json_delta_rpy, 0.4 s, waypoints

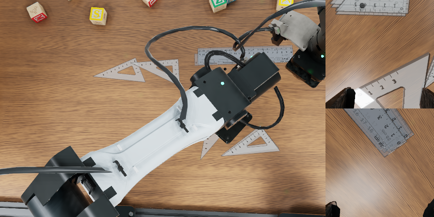R 341 -203 78, -1 2 -100, 79 -61 -2, 74. L 225 -25 84, 1 -4 -100, -65 -76 2, 55. Camera 139 2 851, 13 11 -99, 3 -99 -11

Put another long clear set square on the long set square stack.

{"right": {"position": {"x": 10.8, "y": -5.2, "z": 5.5}, "rotation": {"roll": -1.2, "pitch": -0.9, "yaw": -4.1}, "grip": 0.72}, "left": {"position": {"x": -32.5, "y": -78.5, "z": -13.7}, "rotation": {"roll": 2.2, "pitch": -0.4, "yaw": -36.3}, "grip": 0.49}}
